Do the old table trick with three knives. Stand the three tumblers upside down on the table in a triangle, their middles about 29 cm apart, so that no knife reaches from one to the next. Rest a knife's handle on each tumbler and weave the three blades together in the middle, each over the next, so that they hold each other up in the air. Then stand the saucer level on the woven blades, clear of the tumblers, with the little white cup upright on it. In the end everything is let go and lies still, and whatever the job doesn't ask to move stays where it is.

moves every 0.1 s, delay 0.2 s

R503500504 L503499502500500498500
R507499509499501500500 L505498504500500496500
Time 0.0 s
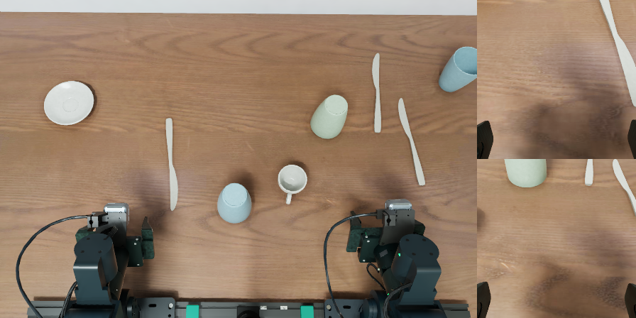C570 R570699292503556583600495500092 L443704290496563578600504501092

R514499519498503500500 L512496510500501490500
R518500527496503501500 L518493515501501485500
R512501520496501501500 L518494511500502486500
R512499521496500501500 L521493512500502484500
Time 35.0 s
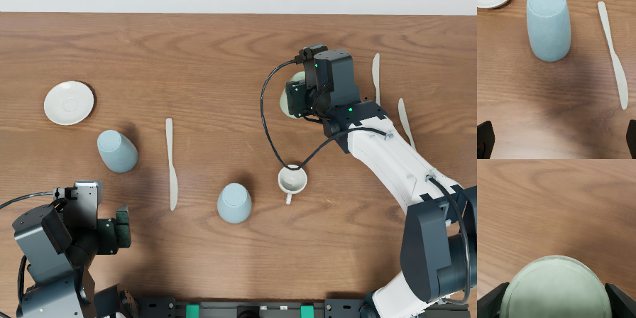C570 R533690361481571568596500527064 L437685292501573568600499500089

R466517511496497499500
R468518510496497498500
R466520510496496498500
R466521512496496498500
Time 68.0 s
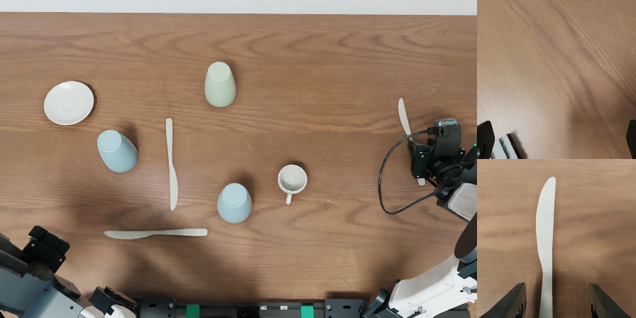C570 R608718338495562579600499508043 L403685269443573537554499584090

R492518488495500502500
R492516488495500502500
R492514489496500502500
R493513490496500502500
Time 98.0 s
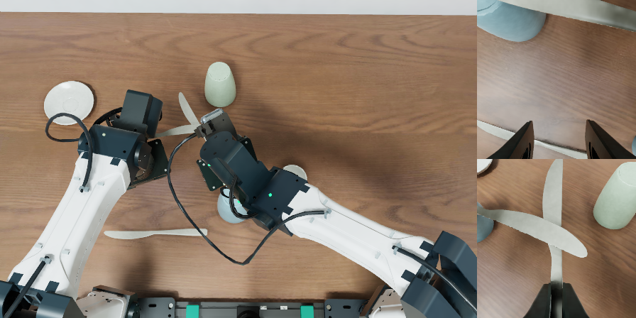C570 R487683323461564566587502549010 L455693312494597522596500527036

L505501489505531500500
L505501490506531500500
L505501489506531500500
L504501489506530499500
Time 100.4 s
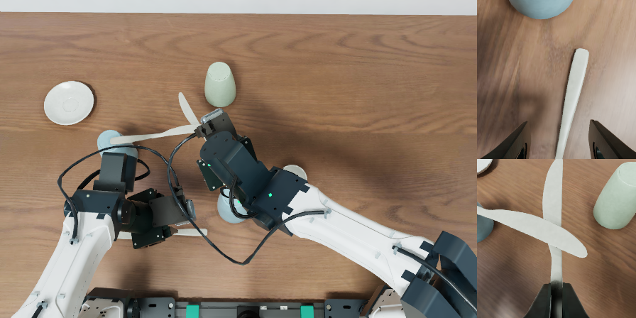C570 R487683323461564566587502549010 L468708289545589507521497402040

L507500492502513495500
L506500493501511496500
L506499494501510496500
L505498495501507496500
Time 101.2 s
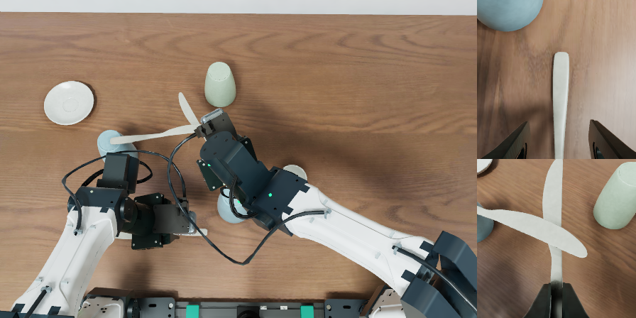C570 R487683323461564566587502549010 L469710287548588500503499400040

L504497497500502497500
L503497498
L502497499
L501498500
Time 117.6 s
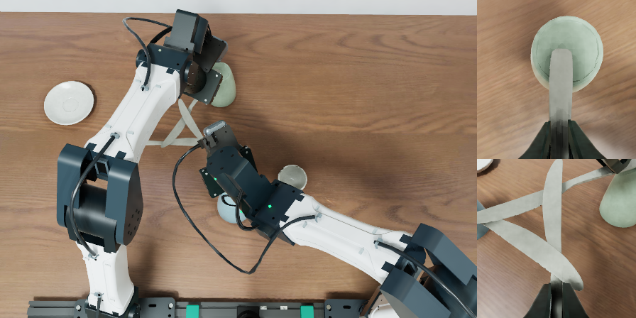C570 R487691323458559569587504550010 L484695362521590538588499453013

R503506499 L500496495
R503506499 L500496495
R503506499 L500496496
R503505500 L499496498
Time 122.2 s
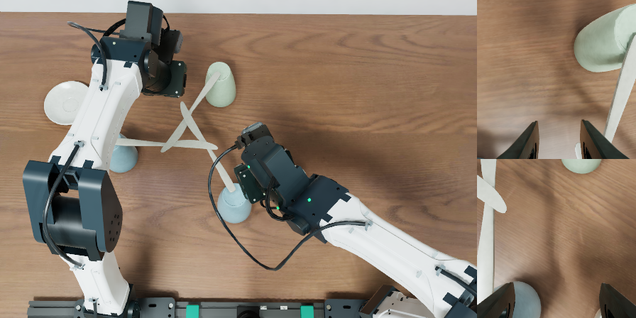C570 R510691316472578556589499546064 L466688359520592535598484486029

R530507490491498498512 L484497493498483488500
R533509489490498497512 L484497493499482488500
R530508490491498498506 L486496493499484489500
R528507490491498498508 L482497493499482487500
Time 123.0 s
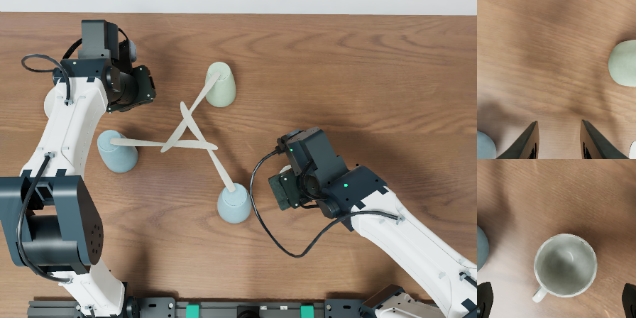C570 R531698311483591539590498544089 L451692355522589539593468520029

R503498496499498502500 L476500490501476483500
R501497496 L476500491502476483500
R502497496 L476500491502477483500
R501496497 L476500491503477483500
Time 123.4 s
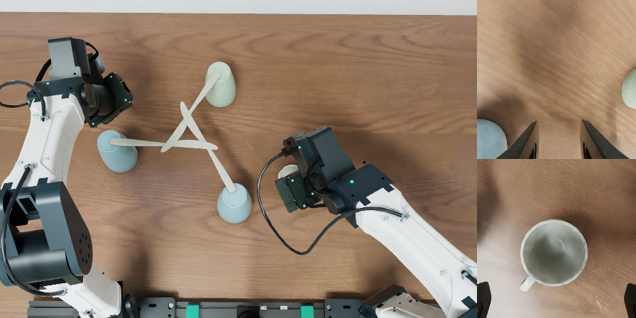C570 R534700310485592535589497546091 L438695352522585547578456544029

R501497497 L476501491503477484500
R501497498 L476501491504477484500
R501499498 L475501491505477484500
L474501491506477484500
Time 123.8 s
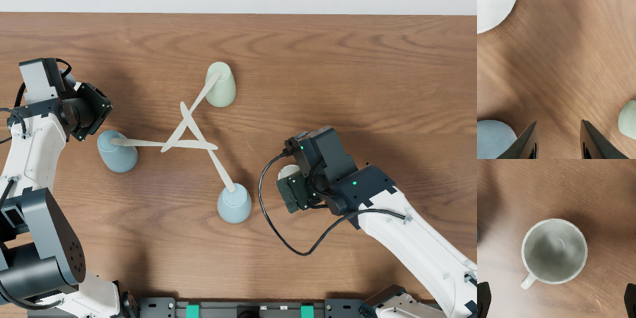C570 R534699310483592536589499546091 L429697350520581555561446558029

L475502491506477484500
L475502491506477484500
L475503491507477485500
L476502492507479486500
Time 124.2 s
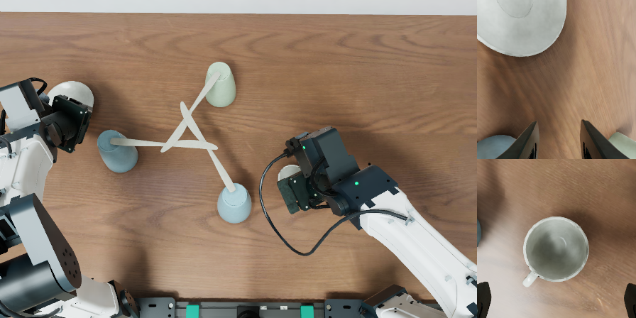C570 R534699309482592535589500546091 L417700347513575565539436566029

L480502492506481487500
L485500494506484489500
L489499495506487490500
L491499496505489492500
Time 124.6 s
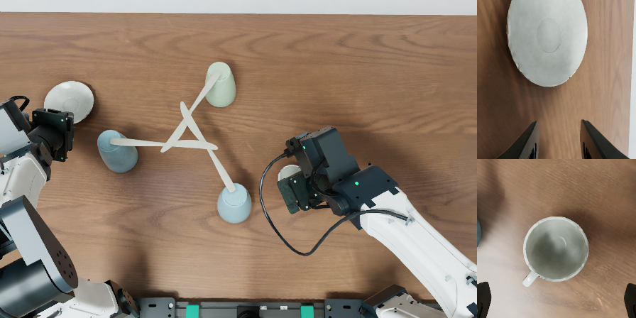C570 R534699309482592535589500546091 L407703344503568573515427567029

L492498497504491493500
L493498498503493494500
L493498498503493495500
L496498499502495496500
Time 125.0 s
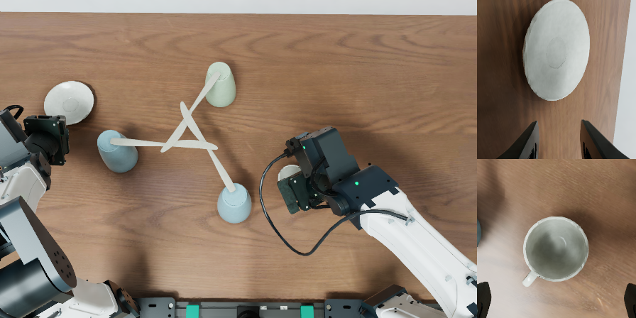C570 R534699309482592535589500546091 L404703343500565576506424565029

L496500498502495496500
L494500498503494496500
L495501498502495496500
L498501498500497496500
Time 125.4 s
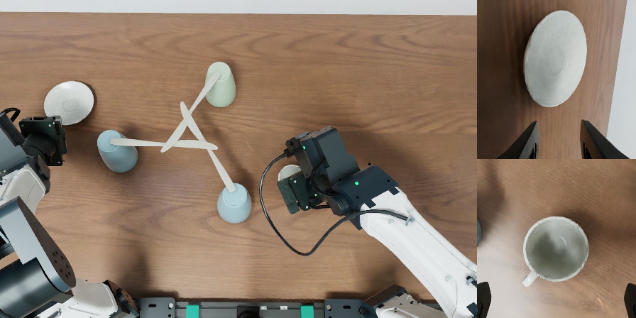C570 R534699309482592535589500546091 L402703343497563578501422563029

L500501499500498497500
hold
hold
L500505501
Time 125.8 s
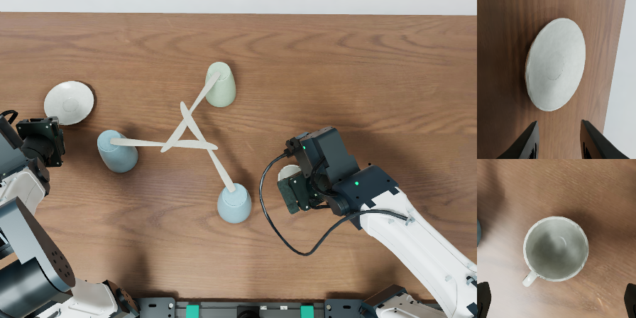C570 R534699309482592535589500546091 L401703343496562578498421562029

L499510502
L498524505
L498539507498499498500
L500547508496499496500
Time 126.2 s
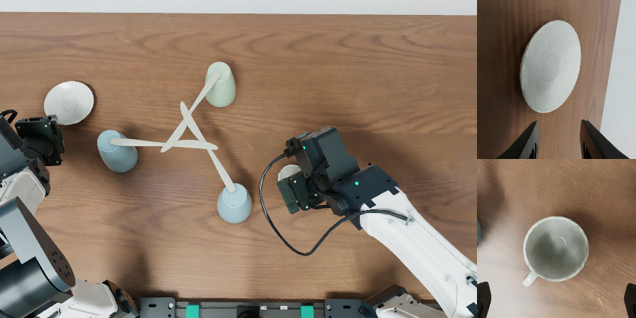C570 R534699309482592535589500546091 L400702344495559580498420559029

L501543510495500496500
L502532512497500497500
L501521516
L501510519
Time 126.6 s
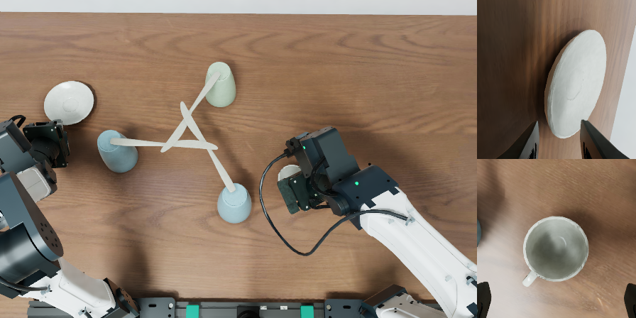C570 R534699309482592535589500546091 L399716346495562578495422562029

L501506520
L501502517
L501502513
L502501511
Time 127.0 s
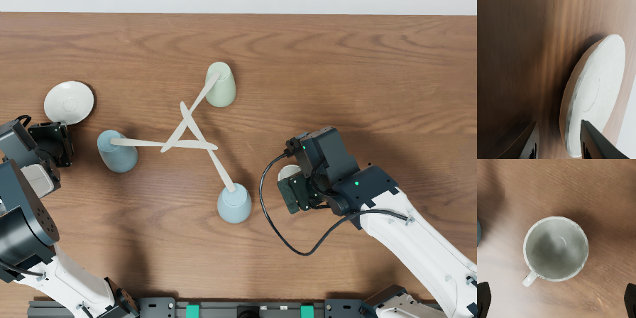C570 R534699309482592535589500546091 L398719348495562578494422562029

L502500511
L502500511
L502500511
L503501508
L502501504
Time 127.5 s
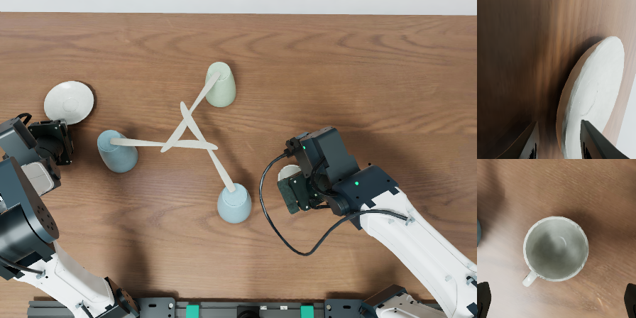C570 R534699309482592535589500546091 L398719349495562578494421562029

L500500502500500500491
L499499501500500500491
L500500501500500500483
L500501500499500500485
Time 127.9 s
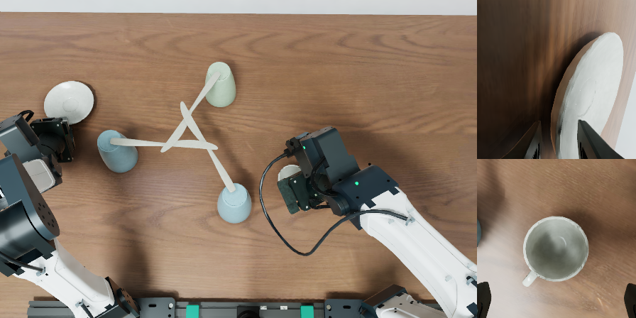C570 R534699309482592535589500546091 L399719351495562579495421561021

L501501499499500500489
L500500500500500500492
L500500499500500500495
L501500499500500500495
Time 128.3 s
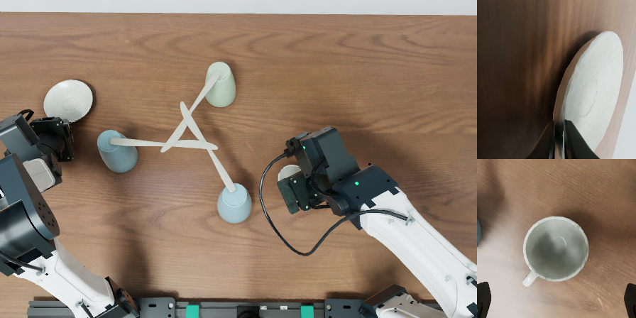C570 R534699309482592535589500546091 L399719351495562579495421562008

L500497499
L500494499
L500488499
L500481499
L501479499
L500477500
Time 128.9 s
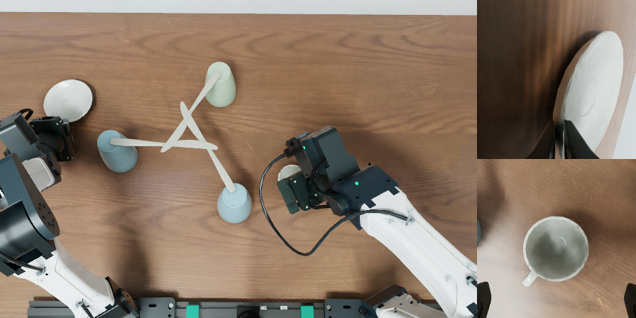C570 R534699309482592535589500546091 L399719351496563578494422563008

L498478503503500502493
L498479504504501502493
L498479505504501503493
L498480504505501503493
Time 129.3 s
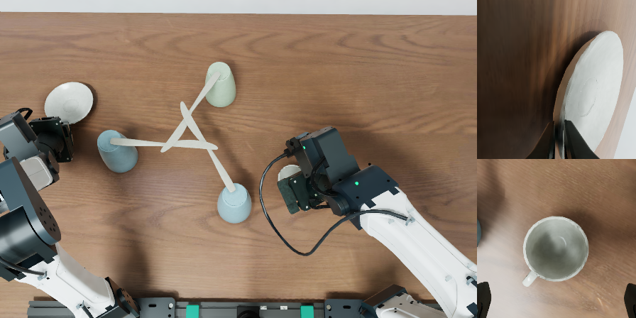C570 R534699309482592535589500546091 L399718350497565576493424565008

L498480504505501503493
L498480504505501503493
L498482504504500502493
L499487503503500501493
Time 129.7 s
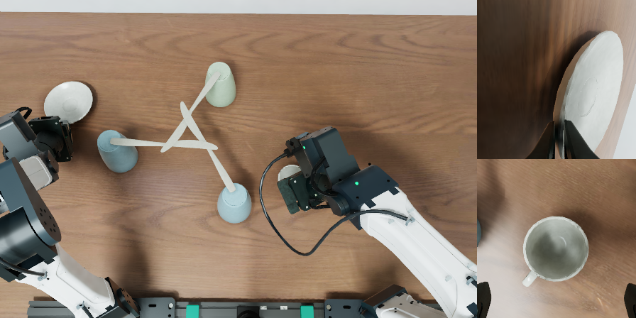C570 R534699309482592535589500546091 L399716350496564577493423564008

L499494501
hold
hold
hold
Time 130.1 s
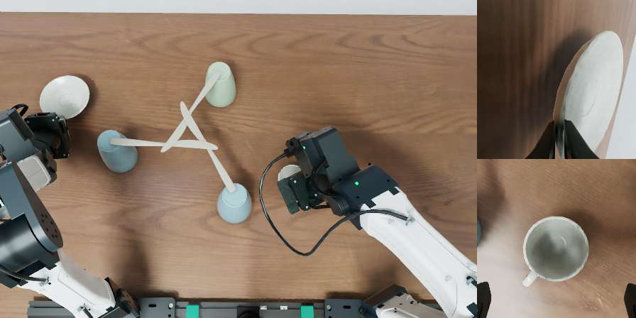C570 R534699309482592535589500546091 L399714351495562578495422562008

L504495499500501500493
L508491497
L519481493500504500493
L529475490500506500493
L539472485500507500493
L545473481499508499493
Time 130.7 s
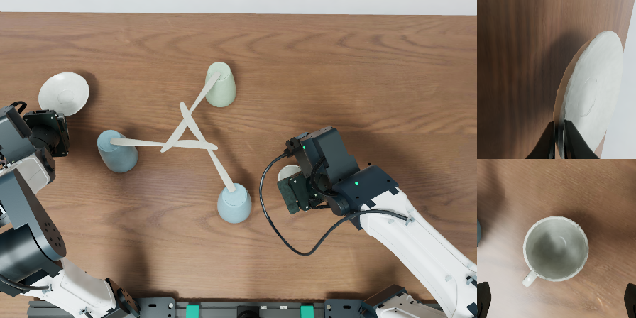C570 R534699309482592535589500546091 L401708350496561579496421561008

L549477478497508498493
L549479479497508498493
L546484480498507499493
L541490481497505499493
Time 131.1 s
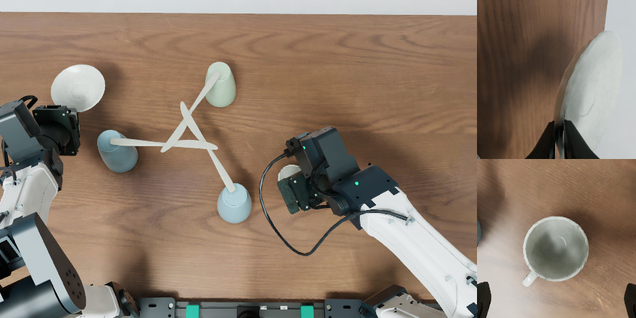C570 R534699309482592535589500546091 L417692346504560580503420560008

L533497482496503498493
L532501482495502498493
L533503481495502499493
L532504481495502499493
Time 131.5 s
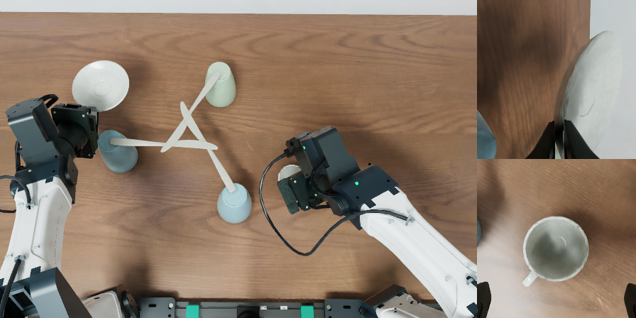C570 R534699309482592535589500546091 L430683341510558580508419558008

L532505481495502499493
L533508480495501499493
L531510481494501499493
L531513480494501499493
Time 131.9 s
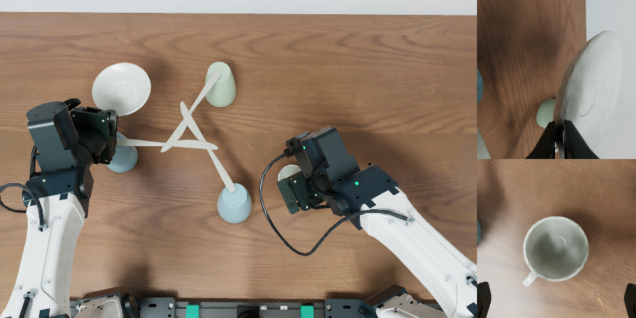C570 R534699309482592535589500546091 L441679337515558580512419557008

L531515480494501500493
L530518480494500500493
L529521479494500500493
L528523479494499500493
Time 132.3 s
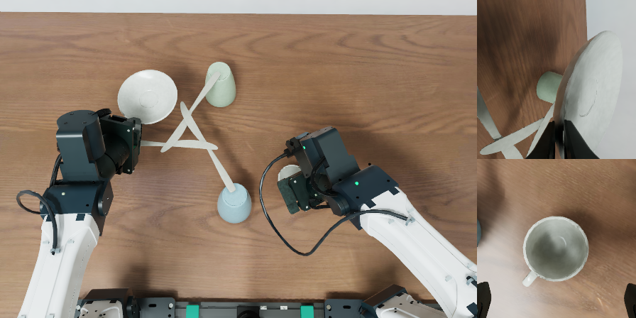C570 R534699309482592535589500546091 L454677332521558579515419556008

L525525479494498501493
L513523486494497501493
L507526489494496501493
L505528490495496502493
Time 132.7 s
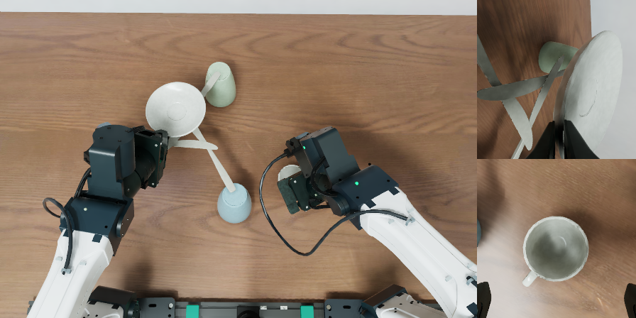C570 R534699309482592535589500546091 L467678325527558577518418555008

L508529489495497502493
L506525491496497502493
L500521494496496502493
L497522496496496502493
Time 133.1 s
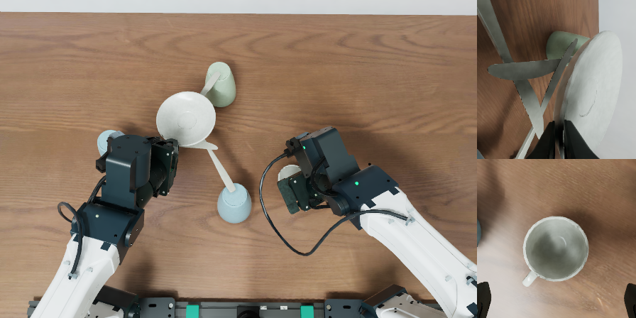C570 R534699309482592535589500546091 L470681323527559576518419556008

L496523497496496502493
L497525496496497502493
L497526496495497502493
L497527496495497502493
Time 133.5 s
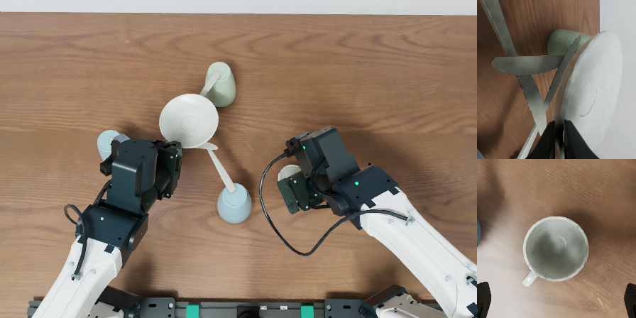C570 R534699309482592535589500546091 L471683322527558577517419556008

L497527496495498502493
L496527496495498503493
L496526496494498503493
L496523496494498503493
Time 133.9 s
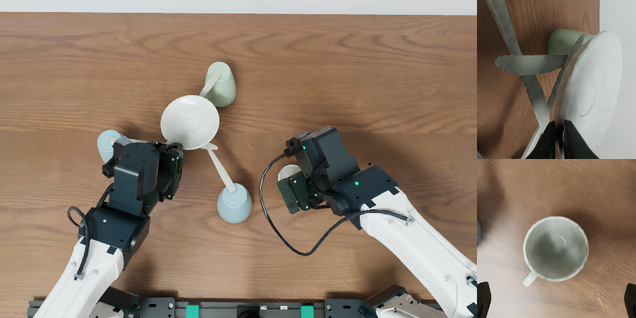C570 R534699309482592535589500546091 L472684322527557577517418555008

L496522497494498503493
L496522497494498503493
L496522497494498503493
L496519497495498502493
L497511498498498501493
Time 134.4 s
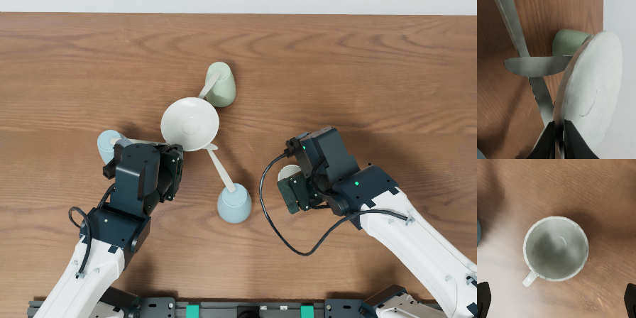C570 R534699309482592535589500546091 L471687322526559576517419557008

L499504499
hold
hold
hold
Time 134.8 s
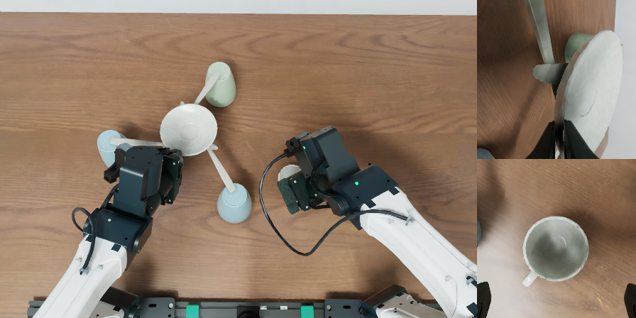C570 R534699309482592535589500546091 L471690321524562575517421559008

hold
hold
R499504501 L500500500500500500515
R498507502 L500500500500500500515
R496518505 L500501500499500500511
